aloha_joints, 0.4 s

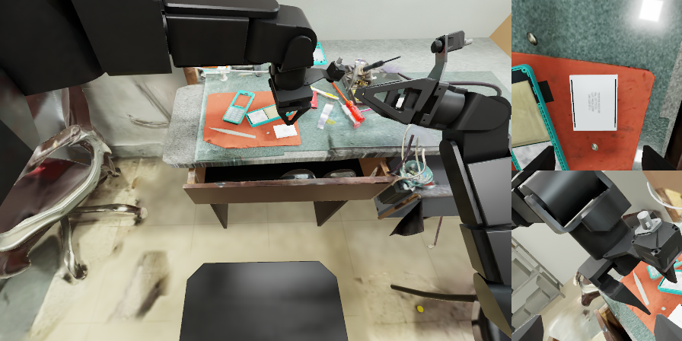R joints -12 32 3 -100 -102 28 63, 506 -176 179, 29 96 1, 75 -23 -62, 64. L joints 83 -9 -98 80 81 -9 -74, 563 -55 80, 4 -8 -100, -99 -16 -3, 52. Torso joints 116. Base. Camera 216 22 429, 49 0 -87, -2 -100 0
[1.441, -0.156, -1.716, 1.392, 1.412, -0.149, -1.298, 0.52, -0.209, 0.551, 0.048, -1.753, -1.773, 0.485, 1.098, 0.64, 0.116, 0.000, 0.000, 0.000]

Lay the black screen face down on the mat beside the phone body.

[1.456, -0.301, -1.672, 1.575, 1.372, -0.098, -1.203, 0.52, -0.209, 0.551, 0.048, -1.753, -1.773, 0.485, 1.098, 0.66, 0.116, 0.000, 0.000, 0.003]
